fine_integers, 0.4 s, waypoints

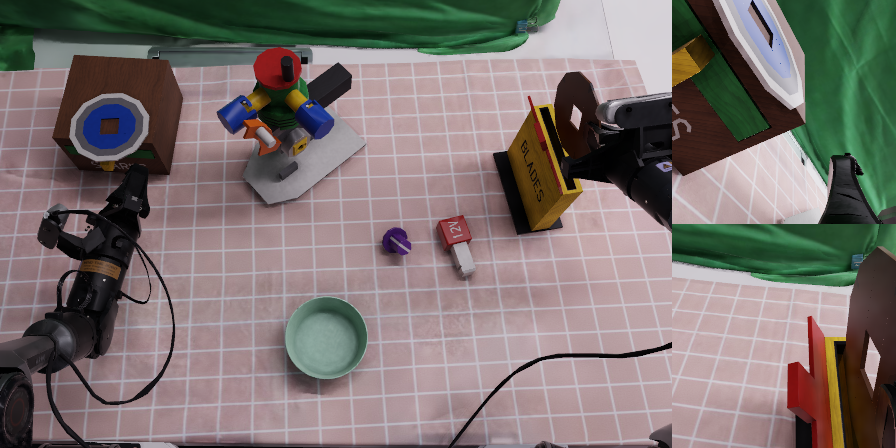R 403 -330 252, 80 16 -57, 20 -98 1, 3. L 378 276 148, 99 -11 -12, 5 -51 86, 29. Camera 10 -3 912, 37 -1 -93, 1 -100 1
40332,-33049,25191,-27019,-2731,-14067,296,37750,27558,14767,17140,8707,14345,2914

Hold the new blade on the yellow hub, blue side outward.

40322,-33242,25072,-27050,-2616,-14081,0,39667,32375,11903,14876,12319,11407,3026
